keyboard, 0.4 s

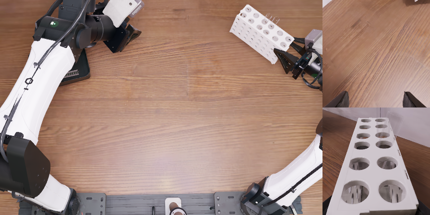R 344 791 399, -72 15 68, 69 2 73, 51. L -83 672 392, 54 71 45, 64 -1 -76, 46. Camera 906, -1 97 26, 100 1 0

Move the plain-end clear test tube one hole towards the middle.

R> f7 x40 L> f1
